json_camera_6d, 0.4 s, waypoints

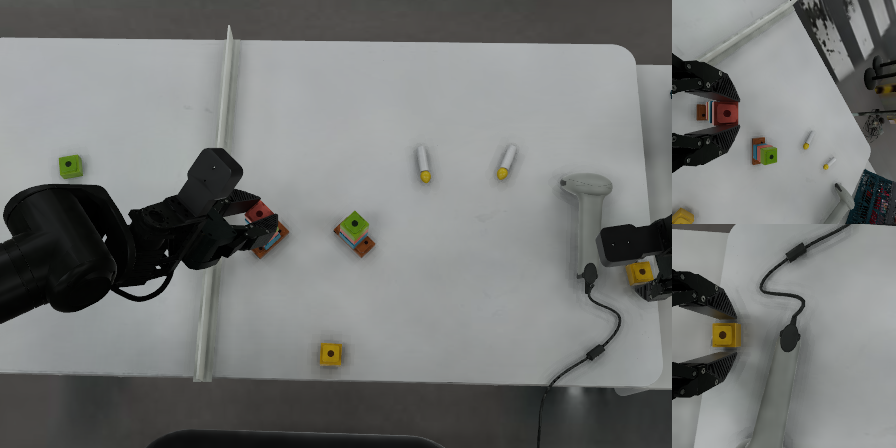R 475 76 1175, 0 31 95, -12 -94 31, 45. L -108 -16 1083, 47 -18 87, 70 68 -23, 31. Camera 1155, 0 -31 -95
{"right": {"position": [0.475, 0.076, 1.175], "rotation": [-0.992, 0.117, -0.041, -0.124, -0.943, 0.310], "gripper": 0.045}, "left": {"position": [-0.108, -0.016, 1.083], "rotation": [0.543, -0.714, -0.442, 0.698, 0.677, -0.234], "gripper": 0.031}}

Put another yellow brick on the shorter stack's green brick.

{"right": {"position": [0.476, 0.076, 1.175], "rotation": [-0.992, 0.118, -0.039, -0.125, -0.945, 0.304], "gripper": 0.019}, "left": {"position": [-0.110, -0.016, 1.084], "rotation": [0.543, -0.714, -0.441, 0.699, 0.676, -0.234], "gripper": 0.022}}
